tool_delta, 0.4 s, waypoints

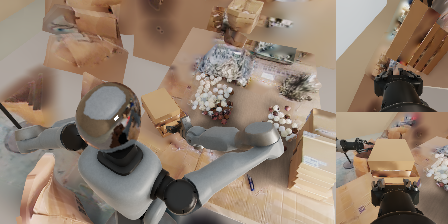R 22 1101 787, -37 62 70, 88 0 47, 71. L -194 1098 963, 80 9 59, 23 87 -44, 21. Camera 1273, 0 78 62, 100 0 0

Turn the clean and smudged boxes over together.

R499503493500500500499 L518509488506504519538
